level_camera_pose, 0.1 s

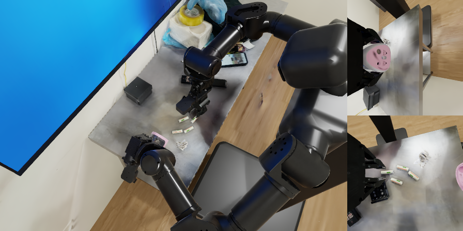R 101 1002 586, -6 100 -6, -71 0 70, 26. L -75 969 407, 26 86 44, -86 1 50, 77. Camera 1059, 0 87 50, 100 0 0
R525750397494600494429500570026 L481742352526586544414501550077

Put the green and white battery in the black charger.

R527752395496600495426500567026 L481742352526586544414501550063
